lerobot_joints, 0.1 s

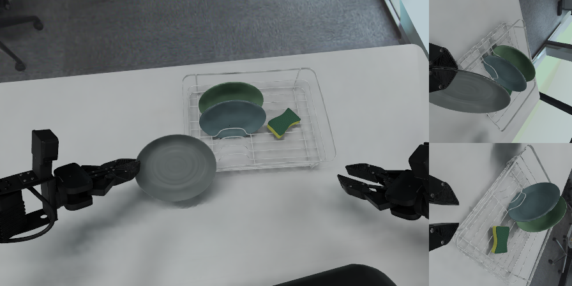R joints -5 -128 59 -146 -76 -19 -7, 313 -286 191, 58 40 -71, 57 -82 0, 27. L joints 12 96 -9 -126 85 14 -19, 395 186 210, 39 -75 -53, -74 -60 30, 2. Camera 153 44 819, 41 -6 -91, -15 -99 0
{"right_j1.pos": -4.8, "right_j2.pos": -128.3, "right_j3.pos": 58.6, "right_j4.pos": -146.0, "right_j5.pos": -75.7, "right_j6.pos": -18.6, "right_j7.pos": -7.2, "right_grip.pos": 25, "left_j1.pos": 12.3, "left_j2.pos": 95.7, "left_j3.pos": -8.7, "left_j4.pos": -126.2, "left_j5.pos": 84.8, "left_j6.pos": 14.2, "left_j7.pos": -19.0, "left_grip.pos": 2}

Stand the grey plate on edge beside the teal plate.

{"right_j1.pos": -4.8, "right_j2.pos": -128.3, "right_j3.pos": 58.6, "right_j4.pos": -146.0, "right_j5.pos": -75.7, "right_j6.pos": -18.6, "right_j7.pos": -7.2, "right_grip.pos": 26, "left_j1.pos": 3.1, "left_j2.pos": 79.9, "left_j3.pos": -6.5, "left_j4.pos": -128.6, "left_j5.pos": 75.2, "left_j6.pos": 29.7, "left_j7.pos": -18.0, "left_grip.pos": 0}
